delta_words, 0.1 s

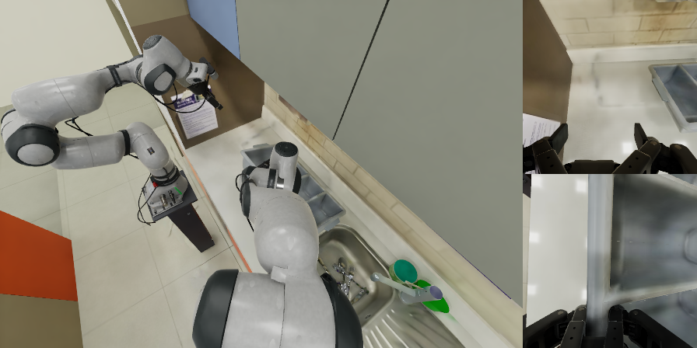R 60 817 443, -4 100 8, 80 -2 60, 22. L -204 616 826, 43 86 27, 51 2 -86, 89. Camera 1009, 0 82 57, 100 0 0

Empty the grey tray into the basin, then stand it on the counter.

R left 15 down 41 away 46 tipaway 3 cw 3 tipright 8 close 22
